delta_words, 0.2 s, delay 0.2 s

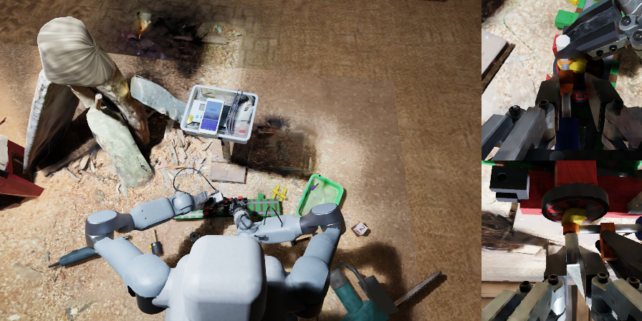R -36 1421 396, -23 66 72, -95 1 -32, 12. L -64 1424 380, 68 70 22, 33 -2 -94, 23. Camera 1568, 0 92 40, 100 0 0

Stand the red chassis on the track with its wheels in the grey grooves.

R right 3 near 11 tipaway 5 tipleft 1 close 12 L left 37 up 27 near 11 tipaway 0 open 56
